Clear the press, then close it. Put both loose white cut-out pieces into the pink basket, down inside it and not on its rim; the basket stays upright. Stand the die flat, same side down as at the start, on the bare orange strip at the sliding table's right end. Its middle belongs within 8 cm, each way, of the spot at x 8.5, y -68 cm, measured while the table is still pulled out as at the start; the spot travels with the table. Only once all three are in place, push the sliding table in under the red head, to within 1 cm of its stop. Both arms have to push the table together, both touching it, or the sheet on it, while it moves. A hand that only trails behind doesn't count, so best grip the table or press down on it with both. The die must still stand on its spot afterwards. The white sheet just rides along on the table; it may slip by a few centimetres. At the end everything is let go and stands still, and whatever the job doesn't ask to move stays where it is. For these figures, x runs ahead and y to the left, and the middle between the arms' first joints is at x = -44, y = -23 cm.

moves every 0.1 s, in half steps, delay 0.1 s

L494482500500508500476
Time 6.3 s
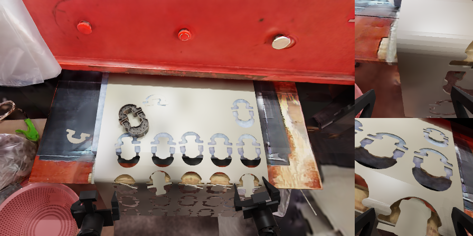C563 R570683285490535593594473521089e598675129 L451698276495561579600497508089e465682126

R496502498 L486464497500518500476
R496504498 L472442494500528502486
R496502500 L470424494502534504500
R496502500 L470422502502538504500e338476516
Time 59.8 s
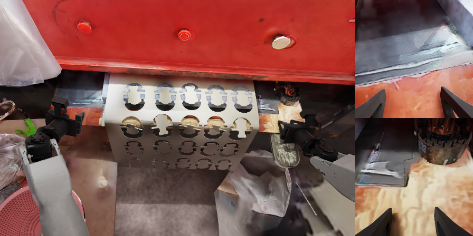C563 R619692347490555583600506508049e673614217 L417693349513555583598506481064e456694211

R501524538e484536523 L499514542
R500524530 L497514536
R498522522 L498514530
R497518516 L498514522e510492525
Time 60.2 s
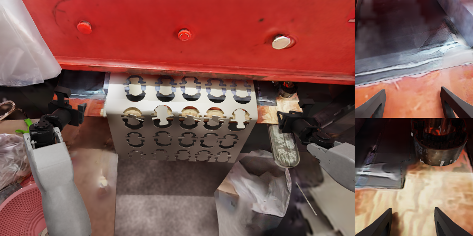C563 R620692357491555583600506507049e670620222 L417693358513555582598506480064e456691219

R497518514 L497514520e510492523
R497516510 L501514516
R497518508 L499514514
R497518508 L497514514
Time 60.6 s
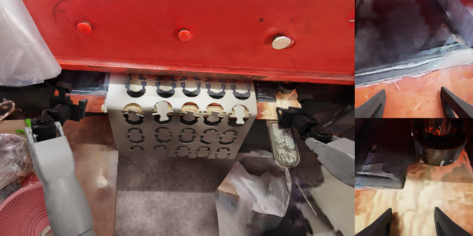C563 R620692361491555583600506507049e669621225 L417693362514555582598506480064e457690223

R497518508 L497514514
R497518508 L497514514
R498518504 L497514510
R496518500 L498514506
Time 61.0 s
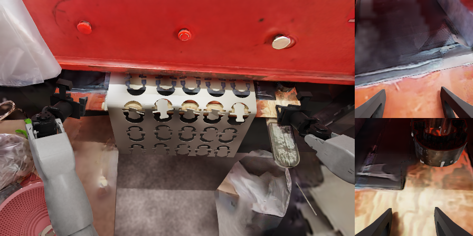C563 R620692363491555583600506507049e668622227 L417693365514555582598505480064e457689226

R496516496 L498514504
R500500500500500500500 L500500500500500500500
L500500500
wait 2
R500486500 L500486500
R500470500 L500470500
R501460486 L499456488
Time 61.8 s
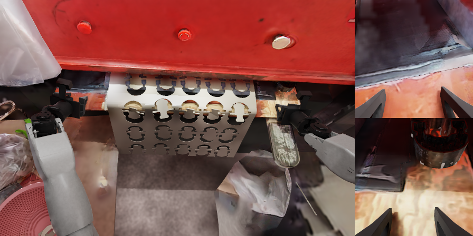C563 R620692364491555583600506507049e668622227 L417693365514556582598505480064e457689226

R502452474 L500440478
R503462456 L497446458
R506478442 L494460445
R505490434 L497476438e509518455
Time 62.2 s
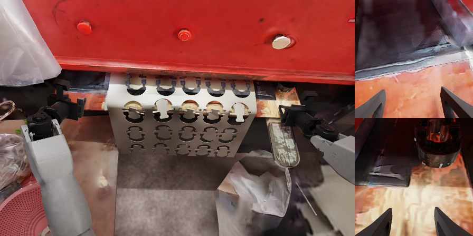C563 R619685358491555583600506507049e671617222 L418687359514557581598504480064e456690222

R505496432 L497480436e513518455
R505496432 L498472440
R505488438 L508464446
R505488460 L505466466
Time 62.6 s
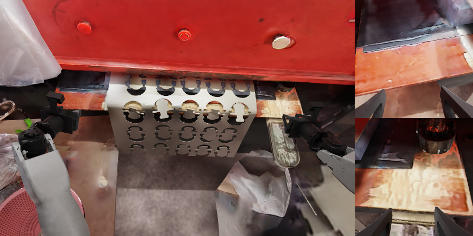C563 R619683346490555583600506507049e674611214 L417687346513558580598505481064e457693213

R506460468 L502438474
R500430468 L502406474e489496509
R500444476 L497416484506502502500e493496514
R508464499 L496444502508500503500
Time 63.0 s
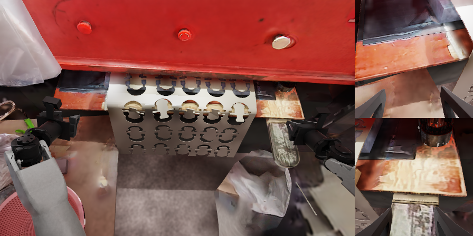C563 R618677338490557582600506508049e676605209 L418680339514559580598504480064e457695209

R506494502 L501472508
L504478504
R498504498 L504478504
R498504498 L504478504
L502484504
L502490502
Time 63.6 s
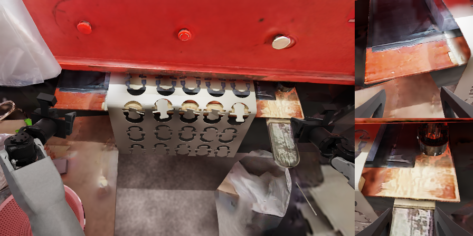C563 R619672339491555583600506507049e677603207 L417676339513558581598505481064e457694211

L500492500
L500494500
hold
hold
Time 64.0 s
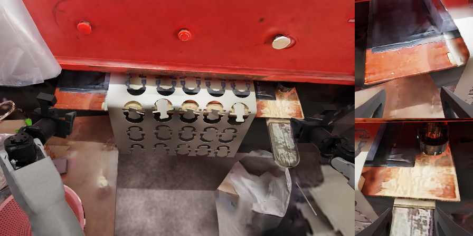C563 R619673339491555583600506507049e677603207 L417676339513557581598505481064e457694211

hold
hold
hold
hold
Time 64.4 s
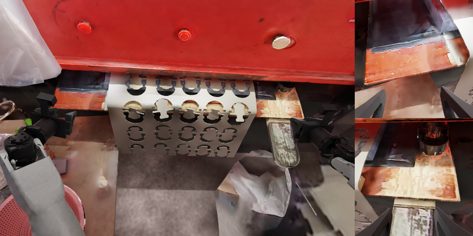C563 R619673339491555583600506507049e677603207 L417676339513557581598505481064e457694211

hold
hold
hold
hold
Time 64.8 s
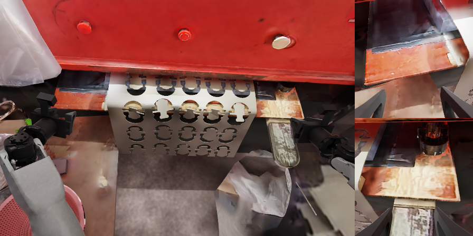C563 R619673339491555583600506507049e677603207 L417676339513557581598505481064e457694211

hold
hold
hold
hold
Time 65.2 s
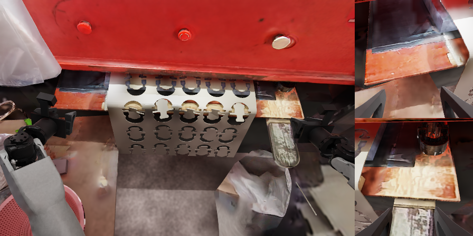C563 R619673339491555583600506507049e677603207 L417676339513557581598505481064e457694211

done
